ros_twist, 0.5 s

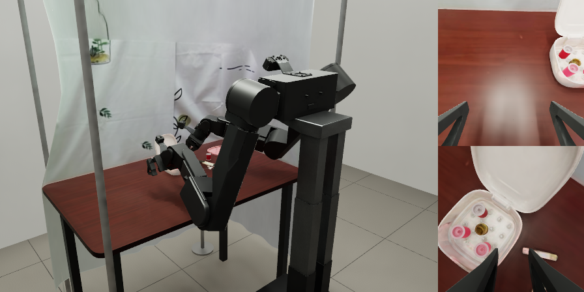R 573 27 77, 47 31 -83, 58 -81 3, 35. L 465 245 85, 77 0 -64, 0 -100 0, 97. Camera -768 982 699, 72 -61 -34, -65 -76 0

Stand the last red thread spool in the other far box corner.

right_twist: {linear: {x: 0.020, y: -0.231, z: -0.025}, angular: {x: 0.00, y: -0.05, z: -0.78}}
right_gripper: {position: 0.036}
left_twist: {linear: {x: 0.000, y: 0.000, z: 0.000}, angular: {x: 0.00, y: 0.00, z: 0.00}}
left_gripper: {position: 0.100}
